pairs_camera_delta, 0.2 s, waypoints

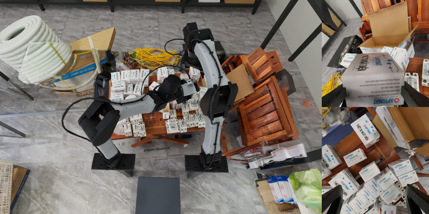R 173 -207 845, 20 18 96, 86 44 -26, 77. L 144 -91 829, 72 -27 64, 37 93 -1, 50. Camera 869, 0 -48 -88

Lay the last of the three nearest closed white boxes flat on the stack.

R: position x=-2 y=+13 z=-40 rotation rx=+2.2 ry=+5.4 rz=+8.9 grip=+1 | L: position x=-3 y=+5 z=+13 rotation rx=-3.5 ry=+9.8 rz=-12.8 grip=-5
